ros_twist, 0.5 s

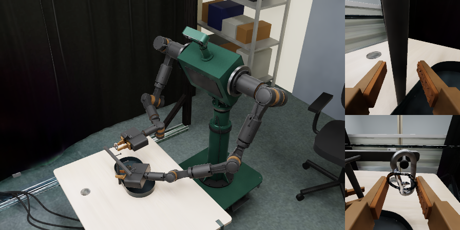R 679 -112 151, 100 -4 -6, -4 -100 1, 28. L 744 -12 72, 55 -81 -17, -83 -56 0, 31. Base. Camera 1391 1172 1341, -53 -63 -56, -76 65 0

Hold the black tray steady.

right_twist: {linear: {x: 0.008, y: -0.001, z: -0.001}, angular: {x: 0.01, y: 0.00, z: 0.00}}
right_gripper: {position: 0.017}
left_twist: {linear: {x: 0.010, y: -0.004, z: 0.010}, angular: {x: 0.01, y: -0.01, z: 0.00}}
left_gripper: {position: 0.000}
cmd_vel: {linear: {x: 0.000, y: 0.000}, angular: {z: 0.000}}
